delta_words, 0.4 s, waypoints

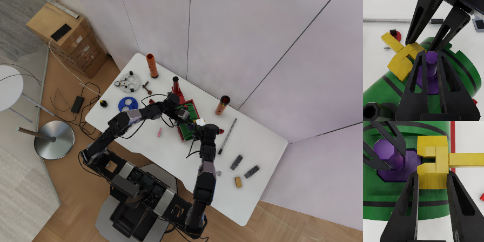R 94 1161 278, -23 70 68, 94 -3 34, 27. L 53 1127 287, 82 41 -40, -44 0 -90, 13. Camera 1323, 0 97 26, 100 0 0

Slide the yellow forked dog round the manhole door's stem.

R left 3 up 1 near 3 cw 1 tipright 1 close 27 L left 1 tipaway 0 close 13
